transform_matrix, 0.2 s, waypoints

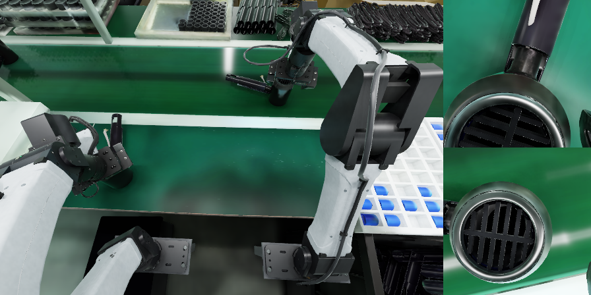R 521 -189 105, 34 -8 -94, -19 -98 2, 97. L 206 337 78, 34 25 -91, 58 -81 -1, 98. Camera 38 9 549, 46 3 -89, 4 -100 -1
right matrix: 0.920 -0.194 0.340 0.521 -0.176 -0.981 -0.084 -0.189 0.350 0.018 -0.937 0.105; gripper: 0.097
left matrix: 0.742 0.581 0.335 0.206 0.527 -0.814 0.246 0.337 0.416 -0.006 -0.909 0.078; gripper: 0.098

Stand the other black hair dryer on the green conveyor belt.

right matrix: 0.898 -0.188 0.397 0.521 -0.170 -0.982 -0.080 -0.184 0.405 0.004 -0.914 0.139; gripper: 0.098
left matrix: 0.743 0.586 0.322 0.204 0.533 -0.810 0.244 0.339 0.404 -0.010 -0.915 0.075
